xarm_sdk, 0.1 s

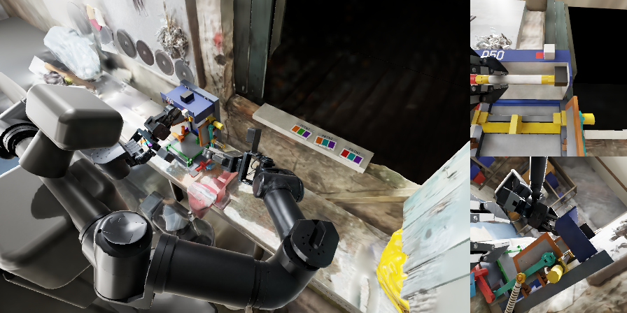R 384 -26 163, -16 98 -12, 80 5 -60, 28. L 414 163 236, 89 -9 45, 45 0 -89, 13. Camera 12 -461 824, 48 41 -77, 65 -76 0
right.set_servo_cartesian([383.9, -26.1, 163.3, -101.8, -52.3, 18.4])
right.set_gripper_position(223)
left.set_servo_cartesian([414.3, 163.3, 236.2, -63.3, 2.4, -94.5])
left.set_gripper_position(107)

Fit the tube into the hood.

right.set_servo_cartesian([384.0, -26.0, 163.2, -101.7, -52.2, 18.3])
right.set_gripper_position(229)
left.set_servo_cartesian([414.4, 163.4, 235.8, -63.3, 2.3, -94.3])
left.set_gripper_position(0)
